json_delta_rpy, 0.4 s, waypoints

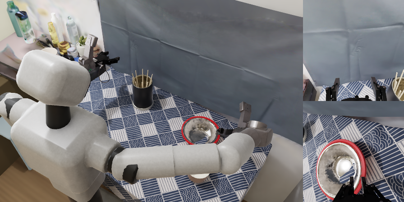R 507 -401 86, 33 55 -77, 30 -83 -46, 17. L 572 230 257, 95 -16 -26, -16 -99 2, 70. Camera -336 -506 1154, 60 33 -73, 49 -87 0

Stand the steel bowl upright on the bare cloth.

{"right": {"position": {"x": 4.9, "y": 8.6, "z": -9.4}, "rotation": {"roll": -0.3, "pitch": -0.2, "yaw": 0.6}}, "left": {"position": {"x": -12.2, "y": -17.6, "z": -3.7}, "grip": 0.43}}
